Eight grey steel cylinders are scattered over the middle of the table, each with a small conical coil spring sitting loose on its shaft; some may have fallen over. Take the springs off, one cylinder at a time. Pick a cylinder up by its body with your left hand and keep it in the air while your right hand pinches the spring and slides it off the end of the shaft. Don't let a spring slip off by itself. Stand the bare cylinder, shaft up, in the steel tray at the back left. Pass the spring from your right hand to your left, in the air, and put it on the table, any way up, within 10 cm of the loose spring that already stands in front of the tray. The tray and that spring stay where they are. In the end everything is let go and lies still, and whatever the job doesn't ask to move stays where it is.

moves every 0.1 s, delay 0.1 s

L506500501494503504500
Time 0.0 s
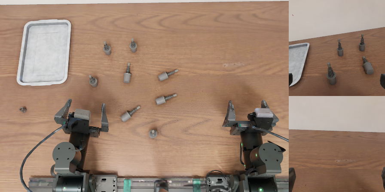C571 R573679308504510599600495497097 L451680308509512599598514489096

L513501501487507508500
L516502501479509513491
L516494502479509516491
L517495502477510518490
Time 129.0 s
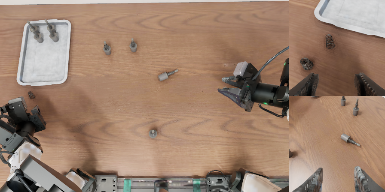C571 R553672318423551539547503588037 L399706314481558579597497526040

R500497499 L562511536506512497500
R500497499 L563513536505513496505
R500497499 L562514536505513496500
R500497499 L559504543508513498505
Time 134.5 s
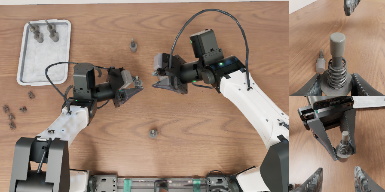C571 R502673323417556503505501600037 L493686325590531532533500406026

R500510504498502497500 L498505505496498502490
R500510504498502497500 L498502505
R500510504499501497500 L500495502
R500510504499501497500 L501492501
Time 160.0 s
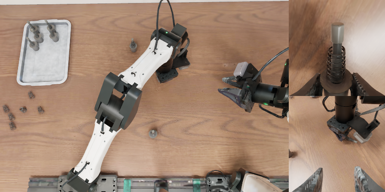C571 R553671318424551540548502588037 L512715343503600499542497409026

L492458485510505472490
L491464482510505470490
L489465479511506467490
L488464478512507464490
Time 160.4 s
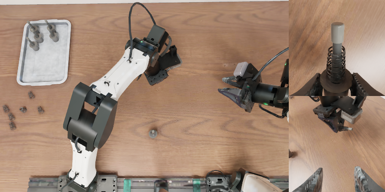C571 R553671318424551540548502588037 L508706340529595512541499409026

R487504505501496497500 L488462475513508462490
R473507510501491494500 L489461473514509460490
R451510514499485494500 L489461470513509459490
R437513515496481495500 L490460467511509458490
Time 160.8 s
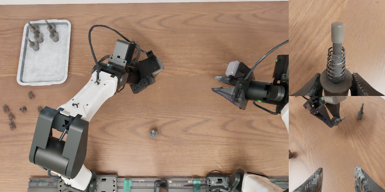C571 R546671319422552534539498592037 L501699336560575527540501408026

R430513515495481496500 L489461465511510459490
R431513514495482497500 L489462464511511460490
R436511512496487498500 L491471465507511465490
R439511509496491499500 L492481466502512470490
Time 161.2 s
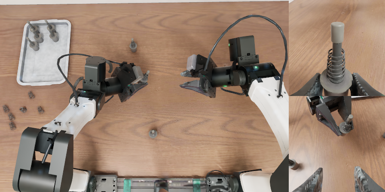C571 R521674323417554511513500599037 L495691331584540536538505408026

R451508503495496500500 L494488465496512476490
R462506500494500501500 L493495465491513480490
R481505501494503500500 L499499482492507489490
R493505502495504499500 L504497501496500497490
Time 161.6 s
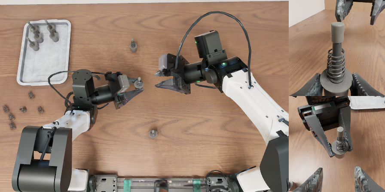C571 R503675323415552502503501600037 L493687324593519532532501405026

R500506505496504498500 L504495505
R501506505498503498500 L502494506
R501505505499503498500 L501493504
R501505504499502498500 L501492503503501499490
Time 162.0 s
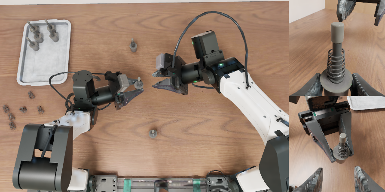C571 R502675323415552501504504600037 L493688324592519533534497406026

R501505504499502498500 L502492502503501499490
R501505504 L502492502503502499490
R501505504 L502492502503502499490
R501505504500502498500 L502492502504502499490
